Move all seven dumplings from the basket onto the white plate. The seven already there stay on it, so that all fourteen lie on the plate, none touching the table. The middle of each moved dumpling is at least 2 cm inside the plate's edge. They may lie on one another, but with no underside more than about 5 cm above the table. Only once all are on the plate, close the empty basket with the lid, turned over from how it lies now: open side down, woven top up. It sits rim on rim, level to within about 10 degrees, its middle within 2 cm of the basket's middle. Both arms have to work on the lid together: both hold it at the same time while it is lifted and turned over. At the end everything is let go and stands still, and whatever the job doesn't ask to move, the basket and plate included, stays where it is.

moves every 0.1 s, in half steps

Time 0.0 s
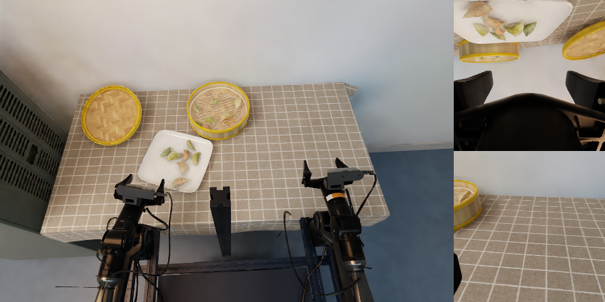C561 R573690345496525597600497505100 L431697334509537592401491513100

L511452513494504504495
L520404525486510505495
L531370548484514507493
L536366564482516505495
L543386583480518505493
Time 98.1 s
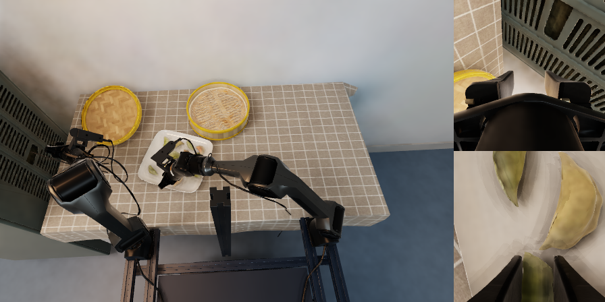C561 R441727348457588519560512579019 L350697366427541554441422480041

R498498504
hold
hold
hold
hold
R500500500500500500516 L510488529529488484500
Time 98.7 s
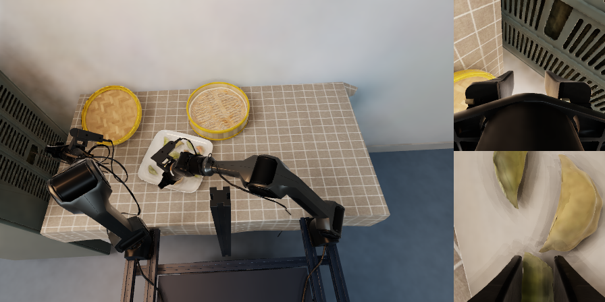C561 R441727348457588519560513579022 L351697366427541555441422479041

R500498500500500500516 L520474559560478468500
R510460497500500500509 L529466578581470455500
R521420491 L533464580587466450500
R516398469487510515500 L539470577588468446500
R507390450476518531500 L543474573588468444500
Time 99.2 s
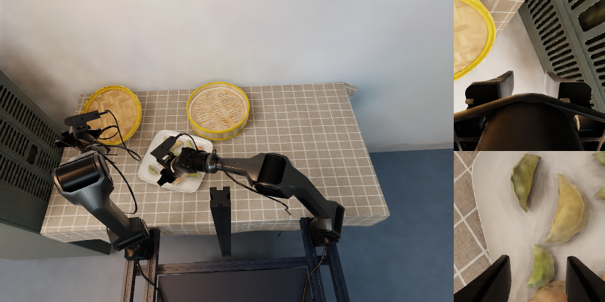C561 R443715347453586519561516577034 L357692381427534559432467435041

R498414440463530542500 L548480569586468441500
R488434439459536549500 L552484566584470441500
R491448453458544553500 L556490560582470439500
R498454466460548554500 L560494556580472439500
R509454481463550552500 L567500554578472437500
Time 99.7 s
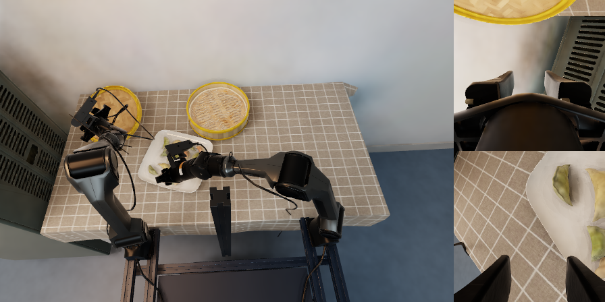C561 R443705339434573515568551552034 L368690394427530561447530421041

R516454493465552550500 L569502553576472435500
R535460512469558546500 L575510547577470433500
R552466525471564542500 L579516543575470431500
R572472539475568538505 L584524540573470431500
R587476546480568537505 L584528536571470430500
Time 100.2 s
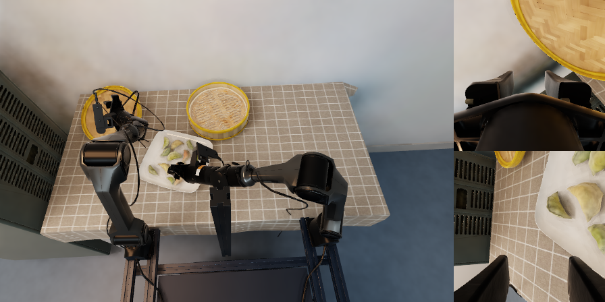C561 R453699342424554536560580505037 L385693405429532562496586450041

R605482551486570533507 L588536532569468428500
R619486554488572533505 L590542528569466428500
R582490535493548522500 L591554524567464428500
R543492519495526512500 L589566520567464428500
R510492503498506504500 L569582515556468438500
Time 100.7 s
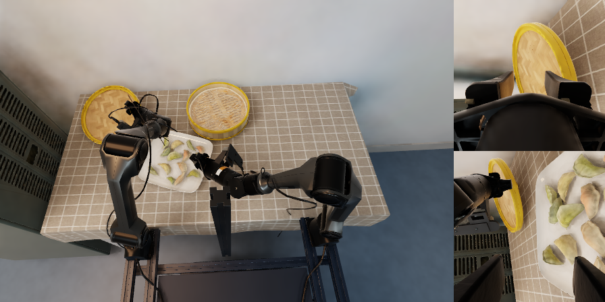C561 R470697351434545559543588481042 L404704411431538561548588499041

R502494496 L549592511550472445500
R500496494 L526562508530482466500
R500498494 L512528505515490485500
R500500496 L508500507506498496500
R500502496 L506494504
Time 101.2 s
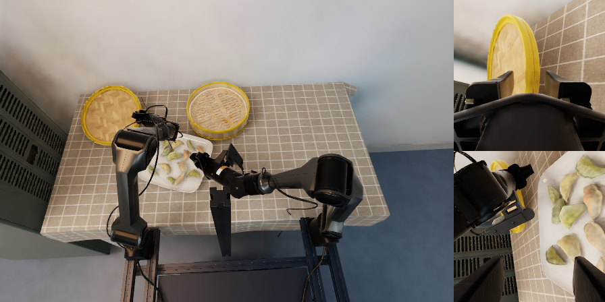C561 R470696351433545560542588481042 L408714411432542560563575520041

R500502496 L506496502
R500502496 L506496502
L504498502
hold
hold
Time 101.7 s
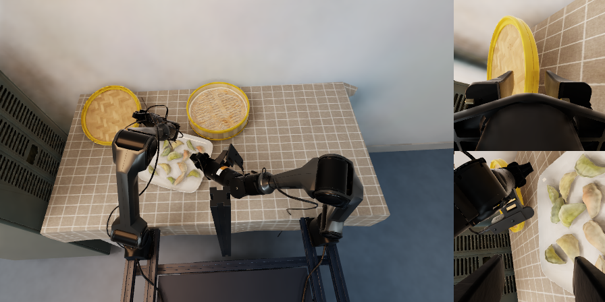C561 R470696350433545559543588481043 L408714411432541560563575520041

hold
hold
L491508507
L483516513498502502500
L479518517
L477516517
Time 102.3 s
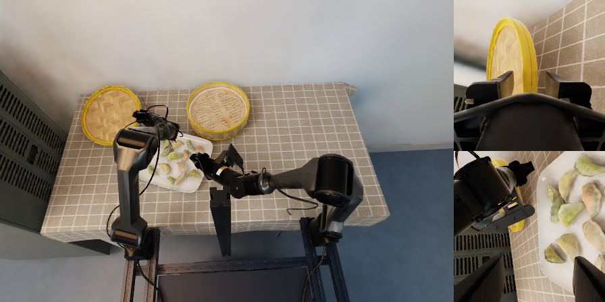C561 R470696350433545559543588481043 L407716413431540561562576519041

L477516517
L479516517
L485514511
L492510505
L496508504
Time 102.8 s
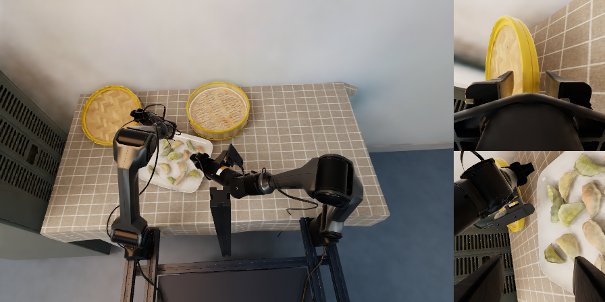C561 R470696350433545559543588481043 L404717415431540561561577519041

L498506502
L498506502
L498506502
L498506502
L498504502
hold
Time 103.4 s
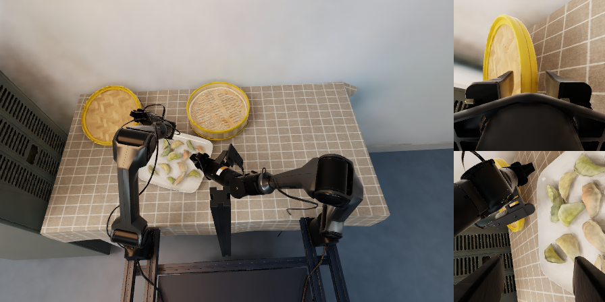C561 R470696350433545559543588481043 L404718416432541561563576519041

hold
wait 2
L500500500500500500495
L500500500500500500495
L500500500500500500495
L500500500500500500495
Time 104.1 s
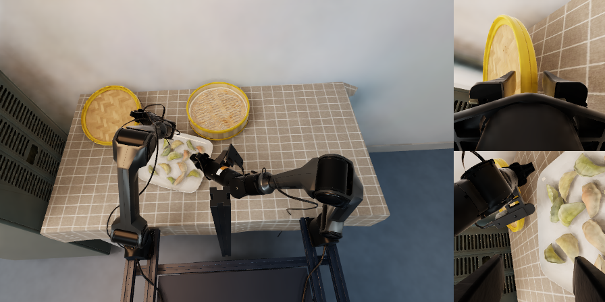C561 R470696350433545559543588481043 L404718416432541561563576519034

L500500500500500500495
L500500500500500500495
L500500500500500500495
L500500500500500500495
L500500500500500500495
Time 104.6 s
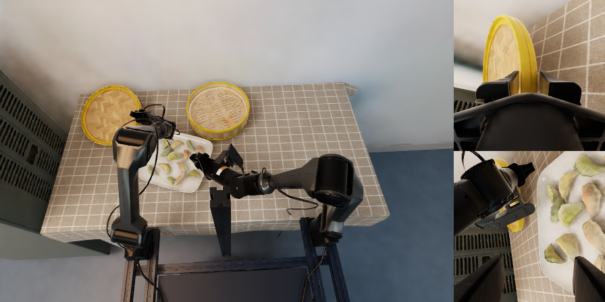C561 R470696350433545559543588481043 L404718416432541561563576519025

L500500500500500500495
L500500500500500500495
L500500500500500500495
L500500498500500500495
L500500500500500500495
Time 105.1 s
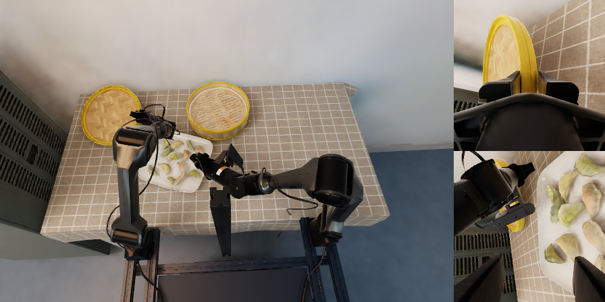C561 R470696350433545559543588481043 L404718416432541561563576519022

L500500500500500500509
hold
hold
hold
L503500484492500499500
L506502468482500497500
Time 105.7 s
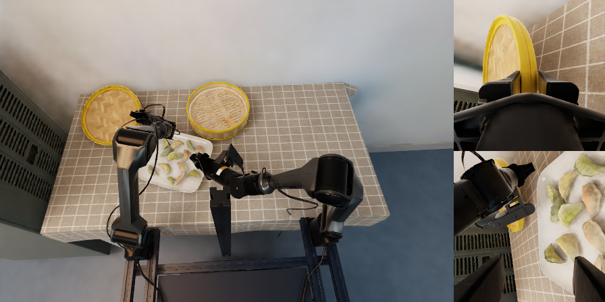C561 R470696350433545559543588481043 L404718415432542560563576517022

L508506446470504496500
L507506428460508495500
L501508422460516497500
L497506422464522500500
L491506425472528502500
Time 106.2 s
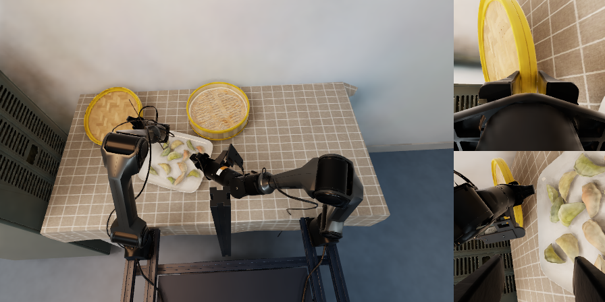C561 R470696350433545559543588481043 L404719402439557554565576494022

L486506431478530505500
L486504439482534505500
L486502443486534505500
L492500445490532505500
L496500446494530504500
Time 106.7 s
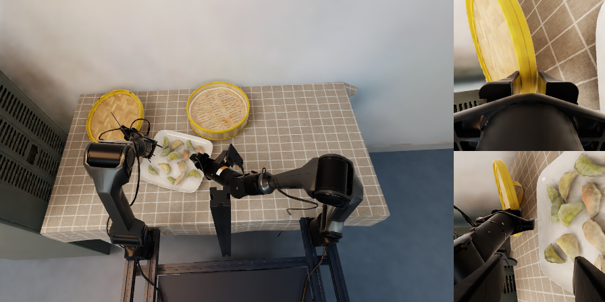C561 R470696350433545559543588481043 L401720389450562560559575471022

L500500446494530504500
L502500444496528504500
L504500446496528504500
L504502446496526504500
L503502454496522502500
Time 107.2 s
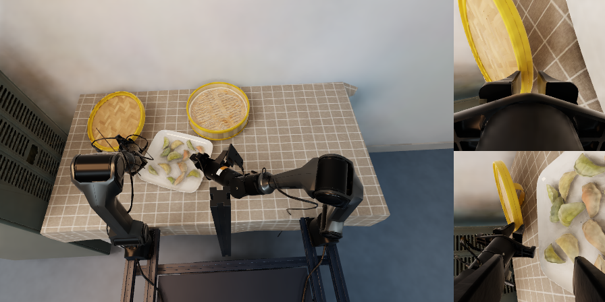C561 R470696350433545559543588481043 L400719379461563567550576458021

L500502462496518502500
L502500476498512500500
L501498486498506500500
L503498492
L500500494
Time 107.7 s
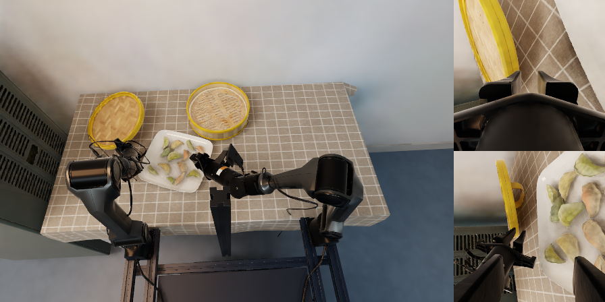C561 R470696350433545559543588481043 L400719375465564568547575454021

L500500494
L500500494
L500500494
L500500496
hold
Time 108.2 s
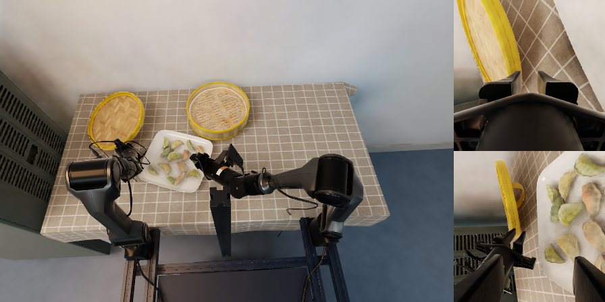C561 R470696350433545559543588481043 L400719375465564568547575453021

hold
hold
hold
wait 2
L476498492499494514519
L453496487496488528519
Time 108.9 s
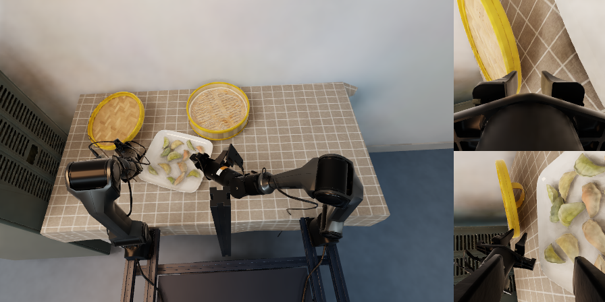C561 R470696350433545559543588481043 L399719374462564567545576454035

L438494492496484536509
L434496498496484538500
L439496510498486536500
L443494520500488536500
L461492519502492526500
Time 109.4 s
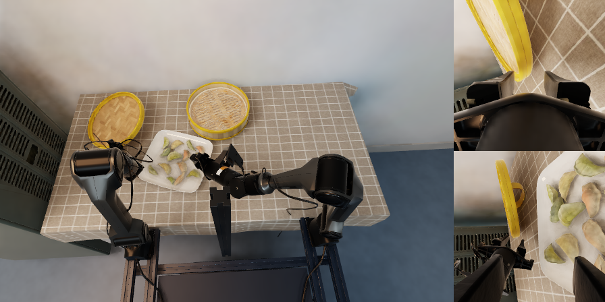C561 R470696350433545559543588481043 L387720373442555560531583454040

L479492515503496514500
L491494511504498506500
L497494512
L497494510
L497494510
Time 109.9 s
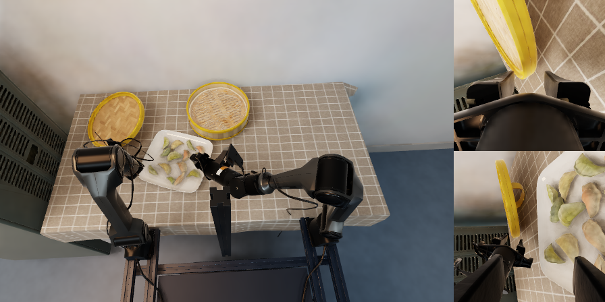C561 R470696350433545559543588481043 L385719374439553560529584455040

L497496510
L500498506
hold
hold
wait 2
L493510510
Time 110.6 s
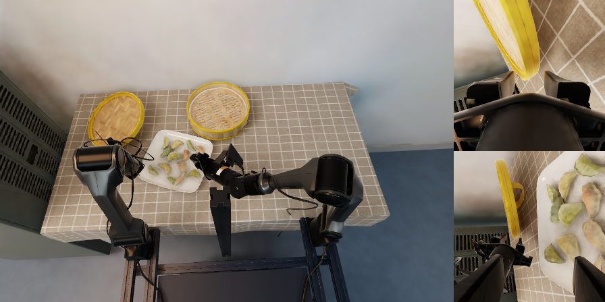C561 R470696350433545559543588481043 L385719375439552560528585455040

L485520517
L481522519
L479518519
L479516519
L479514519
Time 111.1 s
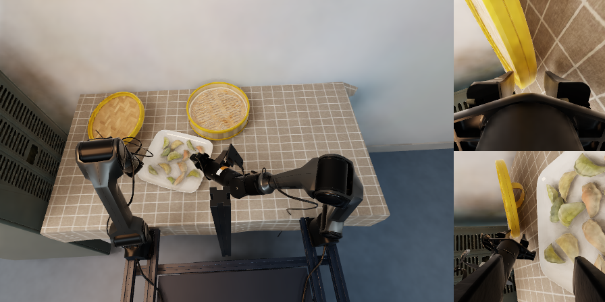C561 R470696350433545559543588481043 L382724379439552560528585455040

L485508511
L490502505
L494500502
L496500500
hold
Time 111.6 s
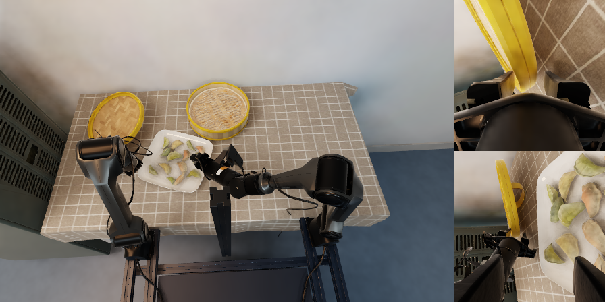C561 R470696350433545559543588481043 L381725380439552560528585455040

L496500500
hold
hold
hold
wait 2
L500500500498500498494
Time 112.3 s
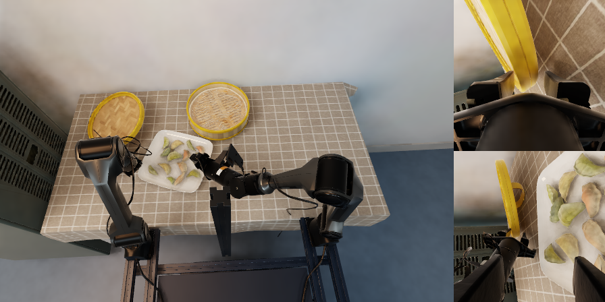C561 R470696350433545559543588481043 L380725380439552560528585456038

L500500500498500498494
L500500500498500498488
L502500498498502500488
L502500498498502500488
L502500500500500500488
